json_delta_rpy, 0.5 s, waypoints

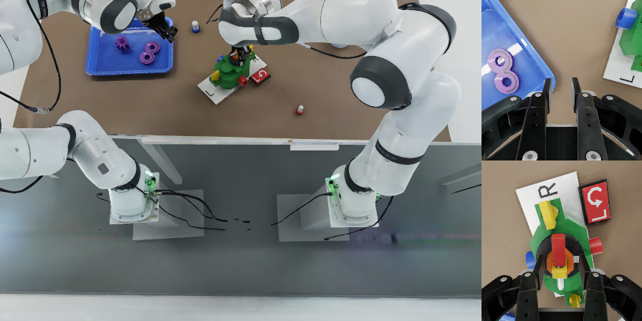R 408 21 112, 0 1 -100, -88 -47 0, 45. L 409 253 192, 21 -13 -97, -53 -85 0, 25. Camera -281 14 1001, 31 -1 -95, 1 -100 1

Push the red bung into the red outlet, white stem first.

{"right": {"position": {"x": 0.6, "y": -5.1, "z": 42.0}, "rotation": {"roll": 0.2, "pitch": 0.5, "yaw": 0.8}, "grip": 0.52}, "left": {"position": {"x": 0.0, "y": -0.1, "z": 0.0}, "grip": 0.28}}
